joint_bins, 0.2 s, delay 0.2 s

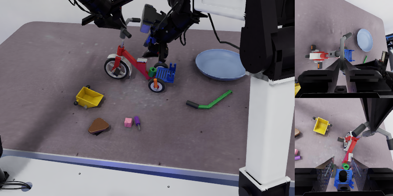R joints 28 109 95 -42 -26 -66, 389 -7 165, 21 63 -75, 94 8 33, 38. L joints -24 105 101 -47 12 -32, 432 71 215, 45 -45 -77, -5 -88 48, 10. Camera -250 -122 550, 74 13 -66, 17 -99 -1

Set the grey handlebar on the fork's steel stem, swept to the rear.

128 128 128 128 128 128 111 127 126 123 132 128 125 0
